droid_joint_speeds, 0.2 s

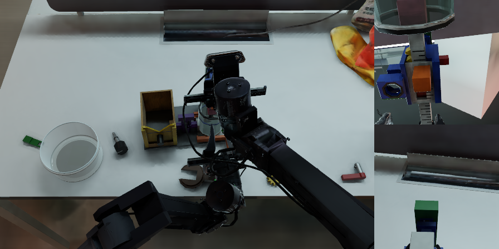R joints 35 100 83 -2 24 9, 481 -42 258, 93 18 -33, 19 -98 -1, 14. L joints -59 139 79 85 -68 -154, 405 -53 153, 97 19 13, -20 98 4, 27. Camera -4 -5 852, 51 4 -86, 6 -100 0

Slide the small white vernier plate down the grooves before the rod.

[0.00, 0.01, -0.06, 0.07, 0.00, 0.00, 1.00, -0.07, 0.00, -0.04, 0.12, -0.06, 0.08, 0.69]
